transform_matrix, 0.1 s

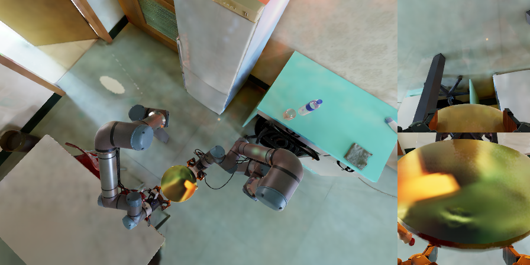R -218 -17 87, -61 34 -71, 49 87 -1, 87. L -385 74 94, 61 -35 -71, 49 87 0, 88. Camera -171 -55 1366, 18 8 -98, 39 -92 0
right matrix: -0.618 0.495 -0.611 -0.218 0.358 0.869 0.341 -0.017 0.700 -0.008 -0.714 0.087; gripper: 0.087
left matrix: -0.622 0.492 0.610 -0.385 0.347 0.871 -0.348 0.074 -0.702 -0.005 -0.712 0.094; gripper: 0.088

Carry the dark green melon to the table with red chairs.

right matrix: -0.611 0.500 -0.614 -0.244 0.355 0.866 0.352 -0.010 0.708 -0.003 -0.707 0.090; gripper: 0.088
left matrix: -0.611 0.504 0.611 -0.405 0.354 0.864 -0.358 0.082 -0.708 -0.002 -0.706 0.094
